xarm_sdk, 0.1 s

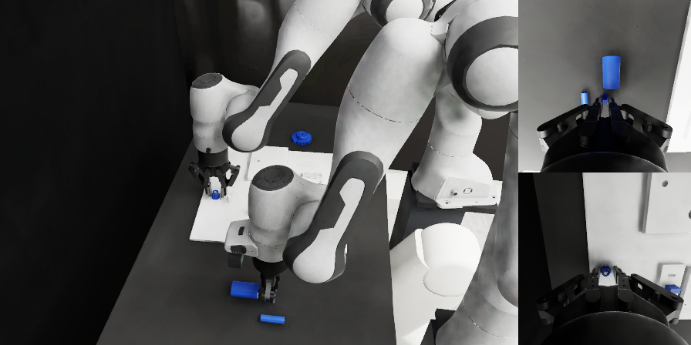R 595 -116 32, 0 0 -100, -100 -3 0, 29. L 410 190 33, 0 -1 -100, 1 -100 1, 9. Camera 345 798 880, 11 -76 -64, -99 -15 0
right.set_servo_cartesian([595.3, -116.1, 32.0, 179.8, 0.1, -88.0])
right.set_gripper_position(287)
left.set_servo_cartesian([409.7, 190.3, 32.9, 179.7, 0.1, 0.5])
left.set_gripper_position(87)

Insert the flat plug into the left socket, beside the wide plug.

right.set_servo_cartesian([597.2, -113.7, 38.7, 180.0, 0.2, -88.0])
right.set_gripper_position(293)
left.set_servo_cartesian([409.7, 190.3, 32.9, 179.7, 0.1, 0.6])
left.set_gripper_position(2)
